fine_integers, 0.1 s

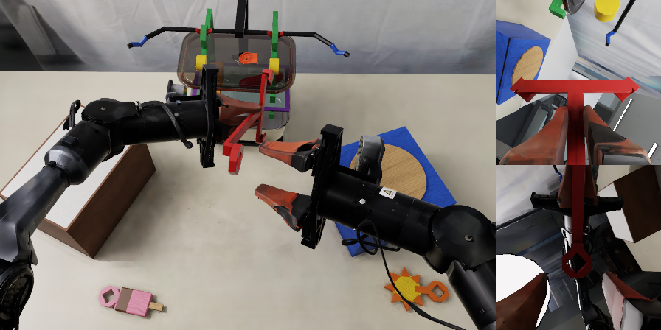R 245 -47 380, 47 86 -19, -47 6 -88, 59. L 391 -25 302, 27 -94 -22, 47 -7 88, 16. Camera -20 -20 849, 50 0 -86, 1 -100 0
24524,-4701,37953,-15614,8093,-326,5869,39126,-2488,30160,16749,6396,-1214,1574

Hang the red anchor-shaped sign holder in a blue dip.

25562,-3259,37868,-15634,8076,-305,6015,39167,-2482,30159,16739,6403,-1228,44
